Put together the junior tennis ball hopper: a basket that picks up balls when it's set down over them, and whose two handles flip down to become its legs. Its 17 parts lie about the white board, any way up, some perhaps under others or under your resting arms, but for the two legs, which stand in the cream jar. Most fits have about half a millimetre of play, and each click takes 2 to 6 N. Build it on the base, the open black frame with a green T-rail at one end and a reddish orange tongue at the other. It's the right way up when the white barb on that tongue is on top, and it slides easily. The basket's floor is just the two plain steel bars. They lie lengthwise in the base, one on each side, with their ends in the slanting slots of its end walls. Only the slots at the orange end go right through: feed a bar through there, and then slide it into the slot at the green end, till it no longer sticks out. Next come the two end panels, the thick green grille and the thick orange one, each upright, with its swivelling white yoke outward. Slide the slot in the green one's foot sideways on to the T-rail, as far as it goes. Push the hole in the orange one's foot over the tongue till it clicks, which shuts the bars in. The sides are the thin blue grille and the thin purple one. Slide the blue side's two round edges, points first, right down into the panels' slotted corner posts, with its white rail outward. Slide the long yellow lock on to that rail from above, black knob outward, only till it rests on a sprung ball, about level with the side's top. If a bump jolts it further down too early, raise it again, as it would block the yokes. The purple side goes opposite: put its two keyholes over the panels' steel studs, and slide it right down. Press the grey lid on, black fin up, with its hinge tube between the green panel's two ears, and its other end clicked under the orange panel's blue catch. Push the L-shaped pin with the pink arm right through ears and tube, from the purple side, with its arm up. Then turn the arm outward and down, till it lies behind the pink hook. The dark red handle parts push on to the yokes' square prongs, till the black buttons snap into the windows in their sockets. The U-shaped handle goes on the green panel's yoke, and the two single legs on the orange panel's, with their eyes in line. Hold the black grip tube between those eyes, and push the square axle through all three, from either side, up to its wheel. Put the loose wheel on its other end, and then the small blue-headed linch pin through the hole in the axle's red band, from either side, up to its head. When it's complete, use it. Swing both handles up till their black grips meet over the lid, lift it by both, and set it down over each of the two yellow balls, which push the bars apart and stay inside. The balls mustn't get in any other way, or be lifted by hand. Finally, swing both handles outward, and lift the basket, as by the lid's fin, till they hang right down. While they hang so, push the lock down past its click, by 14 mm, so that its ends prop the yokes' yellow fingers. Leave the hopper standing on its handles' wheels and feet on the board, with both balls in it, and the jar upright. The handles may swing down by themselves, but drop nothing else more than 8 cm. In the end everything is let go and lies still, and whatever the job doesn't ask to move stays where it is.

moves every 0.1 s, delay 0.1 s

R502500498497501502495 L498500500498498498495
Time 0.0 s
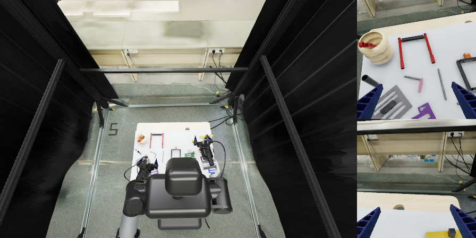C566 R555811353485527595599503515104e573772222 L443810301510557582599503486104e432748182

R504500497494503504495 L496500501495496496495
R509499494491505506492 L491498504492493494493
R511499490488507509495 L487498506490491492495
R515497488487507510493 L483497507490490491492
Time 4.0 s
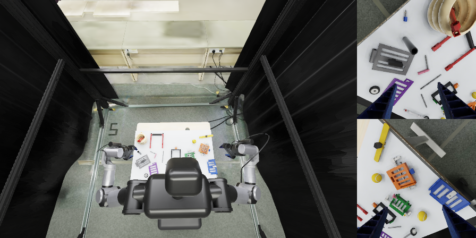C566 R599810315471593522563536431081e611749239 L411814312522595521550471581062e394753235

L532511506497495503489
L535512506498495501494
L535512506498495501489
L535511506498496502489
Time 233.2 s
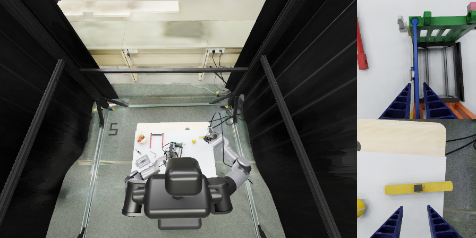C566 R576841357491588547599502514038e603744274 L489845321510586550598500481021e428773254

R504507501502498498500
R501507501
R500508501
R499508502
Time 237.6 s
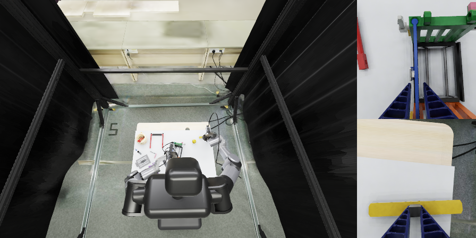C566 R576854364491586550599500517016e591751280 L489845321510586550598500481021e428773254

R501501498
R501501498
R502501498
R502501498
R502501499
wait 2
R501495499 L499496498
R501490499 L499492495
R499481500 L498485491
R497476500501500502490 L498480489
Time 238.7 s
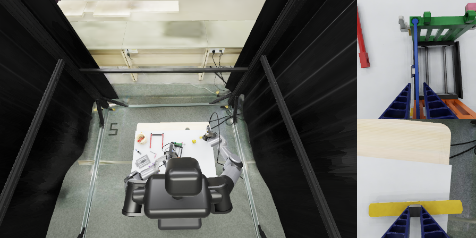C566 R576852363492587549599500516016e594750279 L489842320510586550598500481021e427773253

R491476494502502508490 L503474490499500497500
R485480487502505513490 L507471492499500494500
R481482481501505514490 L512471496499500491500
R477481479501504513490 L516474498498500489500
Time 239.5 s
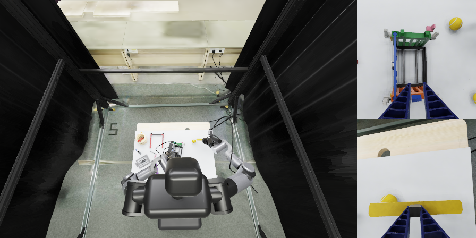C566 R565836349472581552596528507016e609744264 L498822315528583548596478482021e423772251

R484487485501502507490 L512485500499499493500
R485487486501502507490 L514485500499499493500
R482483481501503509490 L520482499498500490500
R479481478502503509490 L523478500498500488500
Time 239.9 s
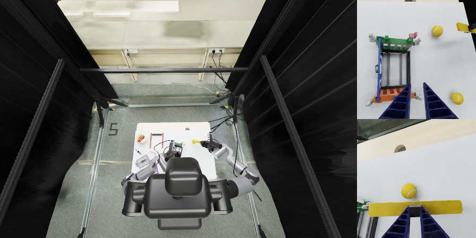C566 R558830341465577554592540503016e613742257 L504815316538580547592465483021e423772251

R485487485501502506490e502502481 L515485501499500492500
R485487485501502507490 L515487501500500492505
R481483482502503510490 L519485500499499489505
R478481477501503511490 L521484499498499488500
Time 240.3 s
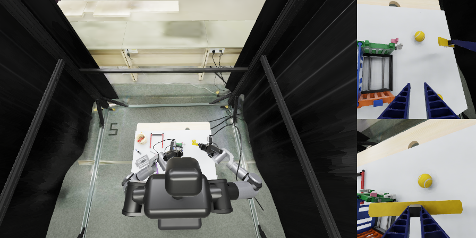C566 R551825333459572556587550500016e615742248 L511809316549574546587453483024e424772251

R487487486501502507490 L513490499498500493500
R487488487501502508490 L513493500498500492500
R486486485501504510490 L516493500499500489500
R486487484501504510490 L514495500499499490500
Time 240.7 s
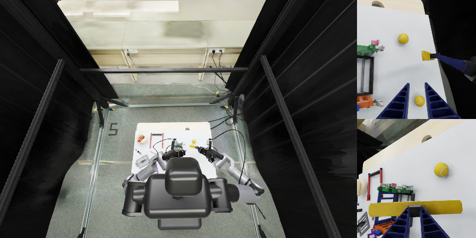C566 R545819326452566558579561497016e616742240 L518804316559567545579441484025e425773250

R490491490501502507490 L508498500498499494500
R494494494501502506490 L509501502498500496500
R495495496501502505490 L511504503499500496500
R496496496500501504490 L511505503500500496500
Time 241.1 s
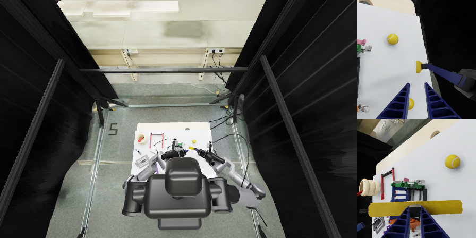C566 R541816321448560560572569494016e616741235 L522804316565562544573434486025e426773248

R496495498501501504490 L509505502
R498497498 L506504501499500498500
R499499499 L506502502
R499499501 L505503502
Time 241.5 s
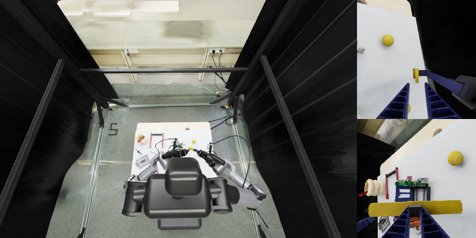C566 R540815320446558561570572493016e616740233 L525805317567560544571431486025e427774248

R499499501 L505503502
R499499501 L505503503e500498509
L505502503e499498509
R500499502 L502502502
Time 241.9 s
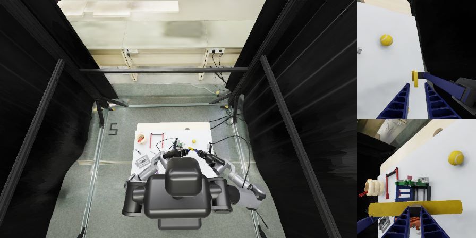C566 R540815320446558561569572493016e616741233 L527807318567559544571430486025e428774249

R500499502
R500499501
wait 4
L502501501
L503502502
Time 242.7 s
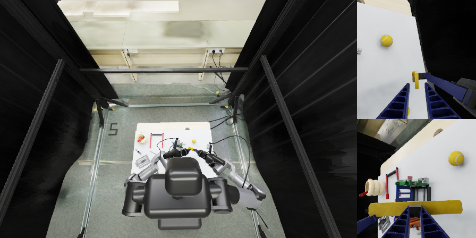C566 R540815320446558561569572494016e616741233 L527807319567560544571431486025e428773250

L503502501
L503502501
L504503501
L504503502
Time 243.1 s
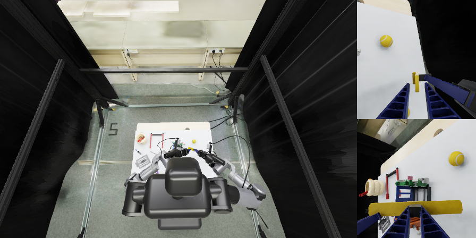C566 R540815320446558561569572494016e616741233 L528808319567560544571431486025e429774251

L503502501e498498507
L503502501e498498508
L503504502500500500500
L503504502
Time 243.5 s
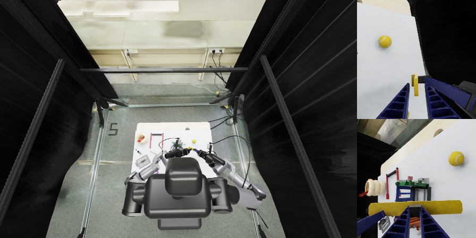C566 R540815320446558561569572494016e616741233 L530809320567559544571431486025e429773253

L503502501
L503501501
L504502502
L504503502e500498508
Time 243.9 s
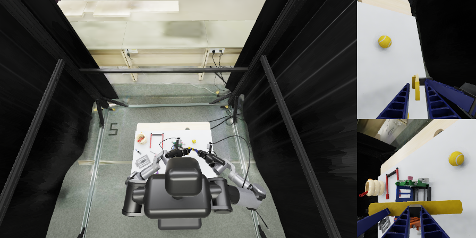C566 R540815320446558561569572494016e616741233 L531810321567559544571430486025e430773254

L503502501e498497508
L502503502
L503503502
L503503502
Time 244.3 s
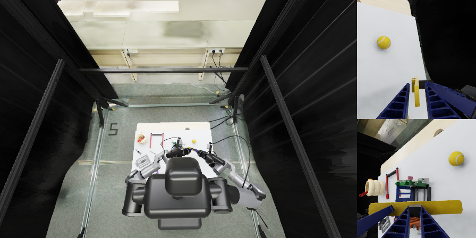C566 R540815320446558561569572494016e616741233 L532811322567559544571430486025e430773256

L503502501
L503502501
L504502502e501498507
L503502502e500497508
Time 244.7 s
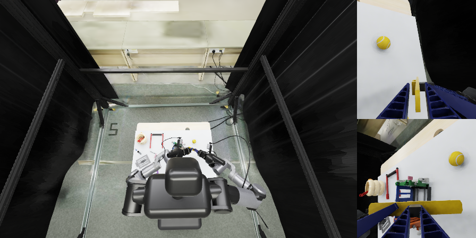C566 R540815320446558561569572494016e616741233 L533812322567559544570430487025e431773256

L502503502
L502503502
L502501501
hold
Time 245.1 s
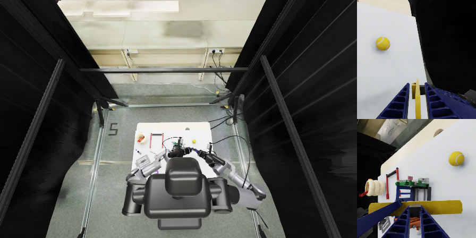C566 R540815320446558561569572494016e616741233 L534813323567559544571430486025e431772258

hold
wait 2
L500500500500500500476
L500500500500500500476
L500500500500500500489
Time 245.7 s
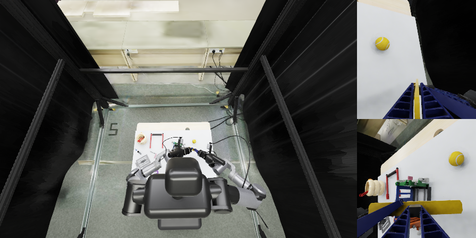C566 R540815320446558561569572494016e616741233 L534813323567559544571430486012e431772258

hold
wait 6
R500500500500500501515
R500500500500500501515
R500500500500500500512
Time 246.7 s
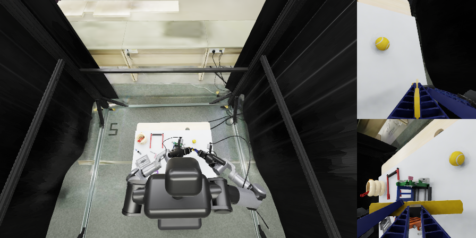C566 R540814320445557561569572494023e617740233 L534813323567559544571430486005e431772258

hold
hold
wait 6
R506493493
R512486485
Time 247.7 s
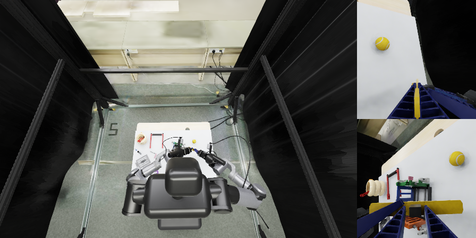C566 R540814320446557561569572494029e617740233 L534813323567559544571430486005e431772258

R515484481 L498500500498497498496
R515484481 L497500500496495496496
R506490490501498497500 L494500501493493492496e493501492
R496496498503497494500 L492499501491490489496e491501488
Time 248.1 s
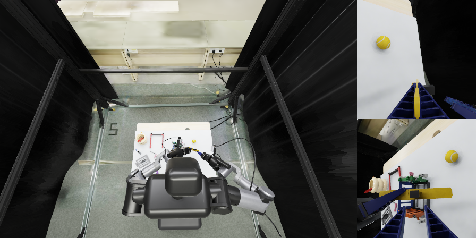C566 R546808313446558561570572494029e620730229 L534813323568558545568427493005e431773256

R486496503507495490500 L486502502490489490496
R481495504509493487500 L485501501490489489496
R474492506509492487500 L482500503490489489496
R469491507509492486500 L481501501490489489496
